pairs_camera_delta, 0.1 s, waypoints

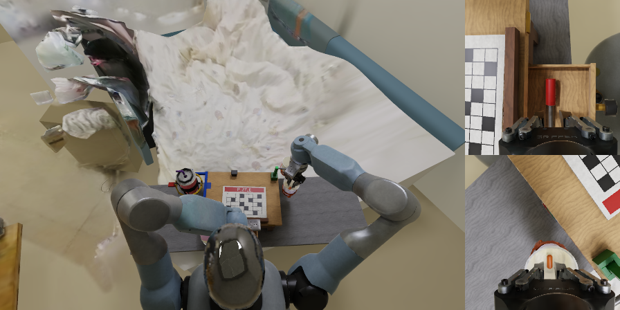R 269 144 1201, 2 56 83, -78 -51 37, 16. L 35 342 1124, 11 40 91, 2 91 -40, 24. Camera 1296, -2 -56 -83

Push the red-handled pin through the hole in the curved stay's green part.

R: position x=-1 y=-14 z=-15 rotation rx=+0.0 ry=-0.3 rz=+0.0 grip=-1 | L: position x=+1 y=+8 z=+16 rotation rx=-0.2 ry=-0.1 rz=+0.0 grip=-1
